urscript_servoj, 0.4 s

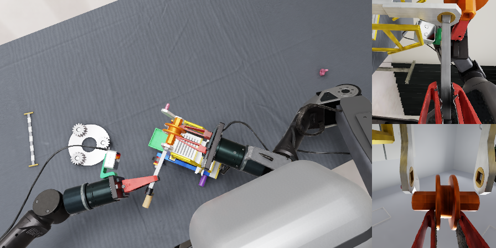R joints 2 150 -27 -120 -75 -112, 333 17 295, 74 68 -1, -68 74 -1, 19. L joints -14 115 -57 -83 41 23, 276 129 259, -18 -98 1, 1 1 100, 9. Camera 217 68 923, 21 -10 -97, -44 -90 0
servoj([0.0286, 2.6174, -0.4732, -2.0936, -1.3111, -1.9626]) # right
rq_move(201) # right
servoj([-0.2367, 2.0108, -0.9928, -1.4546, 0.7101, 0.4096]) # left
rq_move(230) # left

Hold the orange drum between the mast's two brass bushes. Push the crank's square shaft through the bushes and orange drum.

servoj([0.0181, 2.6114, -0.4855, -2.1057, -1.2896, -1.9514]) # right
rq_move(255) # right
rq_move(255) # left
